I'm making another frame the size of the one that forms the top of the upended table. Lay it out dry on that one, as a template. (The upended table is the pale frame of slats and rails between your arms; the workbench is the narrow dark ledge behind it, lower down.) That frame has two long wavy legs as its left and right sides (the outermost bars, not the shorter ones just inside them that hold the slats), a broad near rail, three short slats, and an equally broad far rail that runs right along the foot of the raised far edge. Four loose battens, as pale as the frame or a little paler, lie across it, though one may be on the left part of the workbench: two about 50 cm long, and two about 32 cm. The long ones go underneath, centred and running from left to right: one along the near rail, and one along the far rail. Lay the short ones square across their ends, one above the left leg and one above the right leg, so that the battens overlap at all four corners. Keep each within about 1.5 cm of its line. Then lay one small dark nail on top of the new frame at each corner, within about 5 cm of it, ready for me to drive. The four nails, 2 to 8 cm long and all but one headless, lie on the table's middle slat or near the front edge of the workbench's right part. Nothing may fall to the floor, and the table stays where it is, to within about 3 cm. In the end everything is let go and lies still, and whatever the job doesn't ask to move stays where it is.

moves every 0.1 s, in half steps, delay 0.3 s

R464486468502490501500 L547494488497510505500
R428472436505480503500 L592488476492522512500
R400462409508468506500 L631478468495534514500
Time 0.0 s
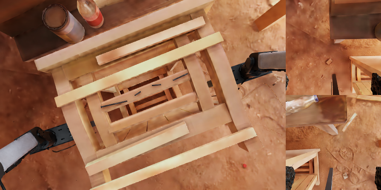C587 R591629355485589542595501531094 L360628282485588546593498536094

R397452393510466510500 L636470457499536512500
R407456388508466513500 L624472449502532508500
R412462391505466513500 L619480450502532504500
R416466392503464514461 L615484448504532501463
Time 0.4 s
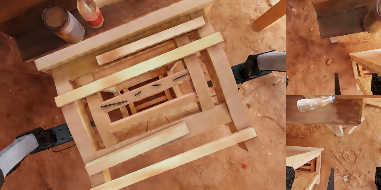C587 R578626348477588542589501545094 L376626283489587548598502519094

R419466391503464517461 L613484444504532498463
R420460390505462521482 L609488439505532493480
R419452391505462525500 L608492438503532492500
R418458390502462526500 L612486443507532486500
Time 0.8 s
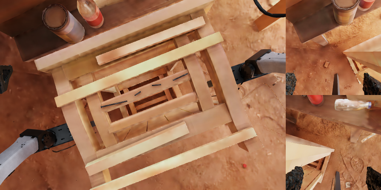C587 R561622331462585536574505567065 L401622277501585553600503492067

R414462392499464523500 L615480448511532481500
R417464387497464522500 L618486448508532481500
R420466383494464520500 L626490451505530482500
R426468379491464520500 L626492443504530481500
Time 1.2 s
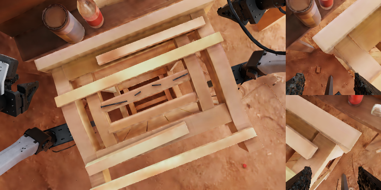C587 R547620311449583522553510585056 L423620268520583551594499465057

R429466374491464520500 L626492441504530481500
R436464371491466520500 L623490434506530480500
R439464366489466519500 L621486430507528478500
R443464364489468519500 L620486424507528478500
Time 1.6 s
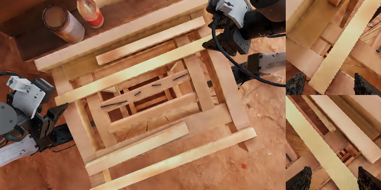C587 R536619289442581504528515595056 L445620255539581543581492442057

R447466362489468519500 L621488423509526480500
R452466358489470519500 L617490418512526479500
R453466356489470519500 L615492414514526480500
R457468354489472519500 L600500418516524484500
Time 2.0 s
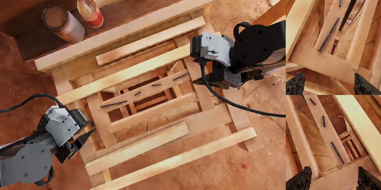C587 R529618266441580487504520598056 L464620240554578533564488424057

R457470354489472519500 L591508424515522489500
R462474353492472519500 L561526450514514497500
R462476353492472519500 L539542471512508503500
R467486364493474517500 L519530494511502502500
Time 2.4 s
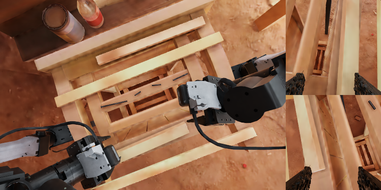C587 R525619243443578473484522596056 L481622223563574525547489413057

R471494376496476517500 L513510502508500498500
R481520412502482508500 L506490502503500495500
R487540440506488502500 L500486500501500496500
R489526470506492502500 L497488501
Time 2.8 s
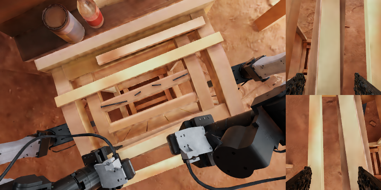C587 R521621220447576463468522592056 L486629217561575524543494410057

R491514484505496503500 L499488502
R498504492501496503500 L499488502
R505496496500496500500 L497488501
R505496496 L498488499
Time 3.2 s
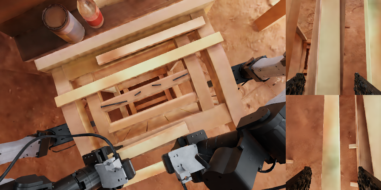C587 R520627212450578462463521591056 L486629217561575524543494410057

R503494495 L499488502
R503494495 L499488502
R503494495 L497488501
R503494495 L497488501
R503494495 L499488502
R503494495 L499488502
R503494495 L499488502
R502494497 L499488502
R502498497 L499488502
R502500497 L499488502
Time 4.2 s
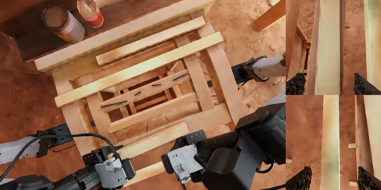C587 R520627212450578462463520591056 L486629217561575524543494410057

R502500497 L500488500
R502498497 L497488501
R502500497 L499488502
L499488502
L499488502
R502500497 L499488502
L498488499
L498488499
R511506488500496500500 L493508495502502501500
R521512480501492498500 L490526490503504507500
R526516476502492497500 L487538491504504512500
R524522480503492495500 L487548494504502515500
R516532491505496493500 L489544498504502515500
R510540500507498490500 L490544500504500512500
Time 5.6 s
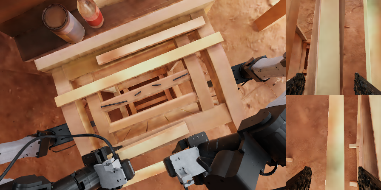C587 R522627211451578461461520590056 L485629217561576523542494409057

R508550506510500490500 L491536499504500512500
R510554507510500490500 L493528500503500509500
R510556507511500488500 L496518499503500507460
R510546507510500490500 L496518499503500507460
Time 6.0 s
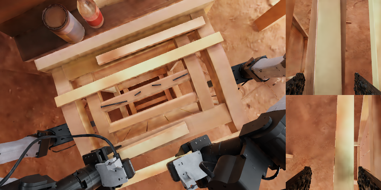C587 R524629209453579461459520589056 L484634216558578524542497409057

R506528502505500493500 L496518499503500507462
R505528503505500493500 L496518499503500507467
R506526502505500493460 L496518499503500507467
R506526502503500495460 L496518499503500507467
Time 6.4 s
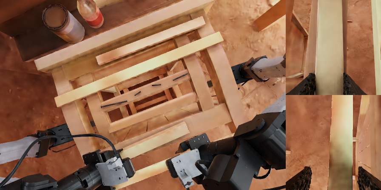C587 R525633210456582464459518590056 L484634217558578524542497409033

R506524502503500495465 L496518499503500507490
R506522502503500495474 L496518499503500507490
R506522502503500495474 L496518499
R506524502503500495474 L496518499
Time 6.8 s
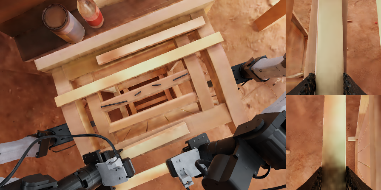C587 R525634210456582464460517590027 L484634217558578524542497409033

R506524502503500495490 L486496503501500513490
R506524502503500495490 L475472507502498518490
R506524502503500495490 L488442504501500513490
R506524502503500495490 L502422501499500502490
R509510516518500498490 L506436499
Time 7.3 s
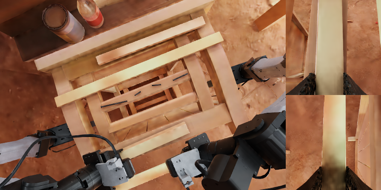C587 R525634210456582464460517590027 L483633217556579525542499409033

R510494528534502499490 L503462499
R512474532540500501490 L497486501
R516460537541500504490 L500490500
R507440522526500511490 L506486499
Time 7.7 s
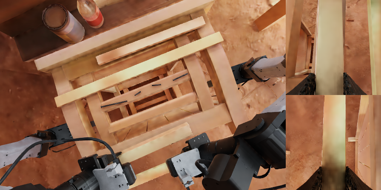C587 R525634210456583465460516590027 L484625217555580525542500409033

R499418504515500517490 L507486497
R491432503506502516490 L508484498
R492460512505504513490 L508484498497500493490
R499490526509506504490 L508484498497500493490
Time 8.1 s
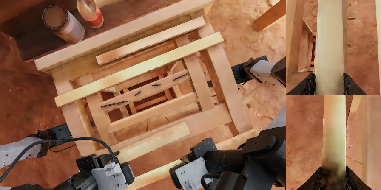C587 R526627210455586476457503590027 L483625217553581525542501409033

R497490522508506506490 L508484498497500493490
R491486516504504508490 L508484498497500493490
R489482512500504510490 L508484498497500493490
R487480508500504510490 L508484498
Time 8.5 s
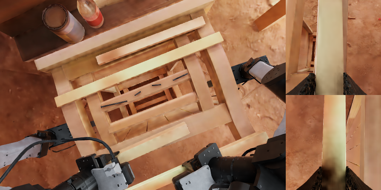C587 R526623209453585477457501590027 L483625217553581525542501409033

R487480508500506510490 L508484498496500495490
R487478508500506510490 L508488498
R487478508498506511490 L506494499
R489480509498504511490 L504496501
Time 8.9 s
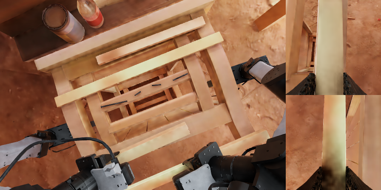C587 R527623210453586478456500590027 L483625217554581525542500409033

R490480508498504511490 L504496501
R489474509498504511490 L504496501
R488464507495504514490 L504496501
R488464507494504515490 L504496501
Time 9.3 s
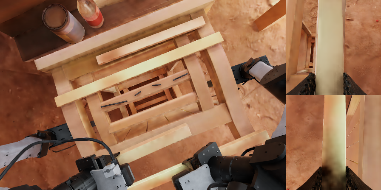C587 R527625210454586479457499590027 L483624217555580524542499409033

R488470507497504512490
R489472509497504512490
R490472508497504512490
R490472508497504512490
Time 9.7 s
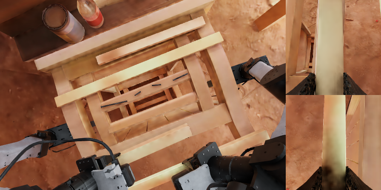C587 R527624210454586479456499590027 L484624216555580524542499409033

R488472507497506512490
R489472509497506512490
R490472508497504512490
R462454537485508521490 L486488534501508496490
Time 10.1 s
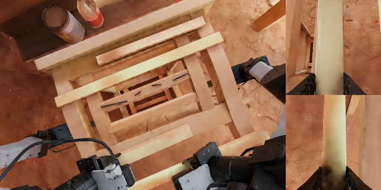C587 R527624210454586479456499590027 L484623216555580524541499409033

R436438568477512530490 L475476568502516489490
R432440592476514532490 L466472593505512486490
R433428597473516535490 L464468592505510482490
R455434562476508535490 L479482556504512483490
R467450531480504530490 L497502532505512486490
R473466504481500524490 L509520508503512488490
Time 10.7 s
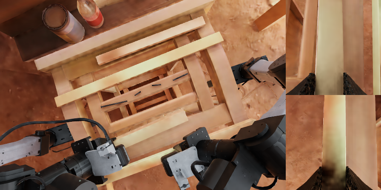C587 R520628221452586482462498593027 L480622228556580524542498409033

R475472497483500522490 L513522502503510485490
R481472499484500520490 L510520500503506485490
R487468505484502520490 L506516502501504484490
R488452507485502521490 L506504502503502485490
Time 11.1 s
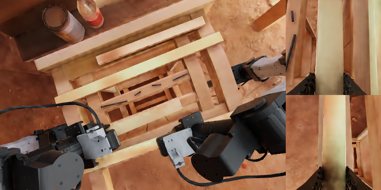C587 R517630227448583481464500593027 L477624234558578523539499408033

R488442507484504523490 L506496502502502487490
R499458502491500513490 L504496498500502493490
R513484502499498504490 L496506495500502500490
R512484503 L496506495
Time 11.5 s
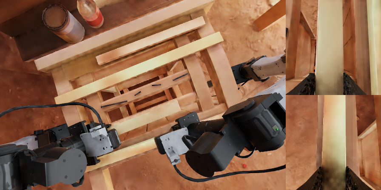C587 R517635226449584480464500593027 L477629234559578523538498408033

R510484507 L496506495
R507482507 L494506498
R507482507 L496506499
R507480507 L496506499
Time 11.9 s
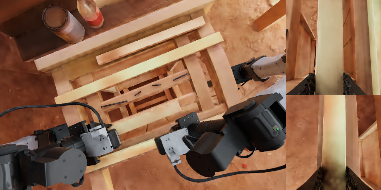C587 R517635226449584480463500593027 L477629234559578523538498408033

R506482509 L494506498
R506482509 L495506497
R506480509 L495506497
R507482507 L496506499
R506480509 L496506499
R506480509 L496506499
R507480507 L495506497
R507480507 L496506499
R513478513 L494518498498500503490
R518474517498500506490 L491528499498500506490
R522470520497500508490 L489534495499502509490
R524464521496500509490 L489540495499502509490
R522472520498500506490 L489534498497500508490
R519482518499500504490 L488536497499500509490
R516492516502500501490 L488532497499500509490
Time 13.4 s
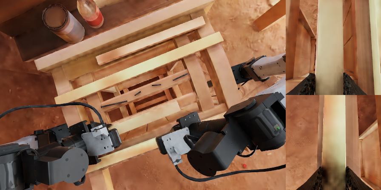C587 R518635227449584480463500593027 L476630234558579522538499408033

R519502518503500499490 L488530497497502508490
R519508518504500498490 L487528498498500506490
R521514519506500495490 L488528497498500506490
R521514519507500493490 L489528495497502508520
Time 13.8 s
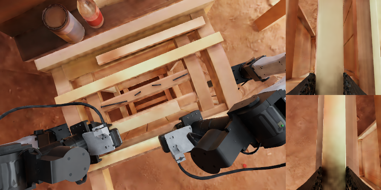C587 R519635227449583479463500593027 L476631234557579522538499408033

R521514519507500493490 L488526497497502508520
R521514519507500493490 L488526497497502508518
R521514519507500493490 L489526495497502508500
R521514519507500493490 L489526495497502508500
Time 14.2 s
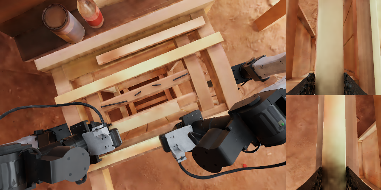C587 R519635227448583479463500593027 L476631234557579523538499408042

R521514519507500493490 L489526495497502508500
R518516517508502491490 L497500493498506499500
R516518516508502491490 L505472493500510490500
R518518517507502490520 L517450511500514483500
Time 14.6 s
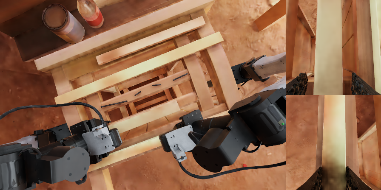C587 R519635227447582478463501593027 L476631234557579523538499408051

R518518517507502490520 L526432530501518477500
R507486515504500498517 L526430571505516472500
R488438507494498513500 L529442595508516471500
R469426517493496517500 L521452614509514472500
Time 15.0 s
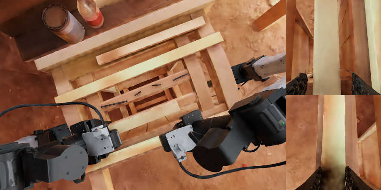C587 R520637228449583479463500593037 L477629235560577520535497407051

R446418526491494523500 L517450616510512471500
R424432557497496522500 L513458606509510472500
R410444579501498523500 L510468594507506476500
R400450594502500526500 L511504561499508487500
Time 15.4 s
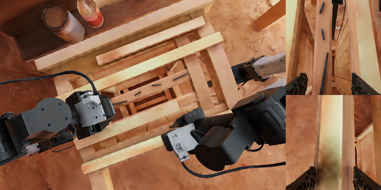C587 R519633230448583479461499592045 L477622253567571523537495407051

R398452595501500527500 L511532537493508495500
R399448591499498530495 L512528511495510497500
R397440590498498535495 L512520501497508498500
R399436591497496539500 L509500497501506496500
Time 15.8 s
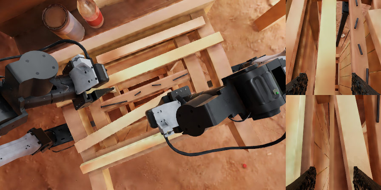C587 R508629245443580482464495593045 L476622269570567525540492409051

R400434594497496539500 L508486496503504495500
R400438596500494539500 L508486496503504495500
R402440598501492537500 L508486496503504495500
R411450594502492533500 L506488499503502495500
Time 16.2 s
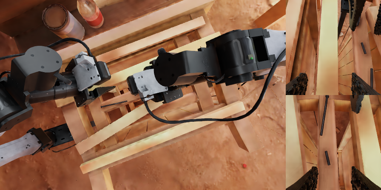C587 R496627263436576485468491594041 L476624270570567523538491408051

R422456589501492530500 L506488499503502495500
R443486563499492519500 L506488499503502495500
R457512538499492509500 L506488499503502495500
R470506516499494509500 L506488499
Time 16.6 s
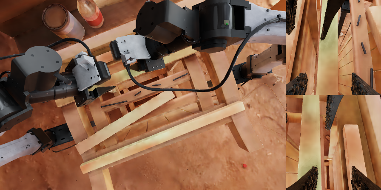C587 R485627281431571487470488595041 L476624270570567523538491408051

R474496502499494509500 L506486499503502495500
R476484493499494512500 L504488501
R475474487500494514500 L506488499503502495500
R474474489500496514500 L506488499503502495500
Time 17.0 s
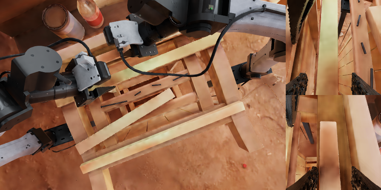C587 R482630288431571486469488594041 L476624270570567523538491408051

R475476490498496513500 L504488501
R475476495498496513500 L504488501
R475476497499498512500 L506488499
R475476497499498512500 L506488499
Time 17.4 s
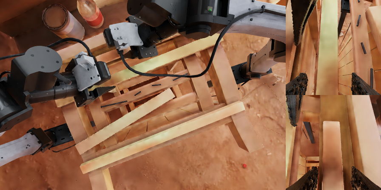C587 R482630287431571485467488594041 L476624270570567523538491408051

R475476497499498512500 L506488499
R477474499498498513500 L504488501
R477472499500498514500 L506488499
R479472498500498514500 L506488499
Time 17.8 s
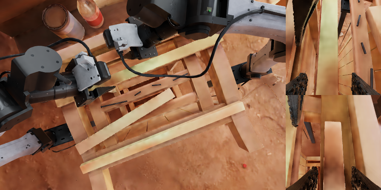C587 R481631287431571485467488594041 L476624270570567523538491408051

R479472498499498512500 L506488499
R482474498499498512500 L504488501
R482474498499498512500 L504488501
R484474499499498512500 L506488499
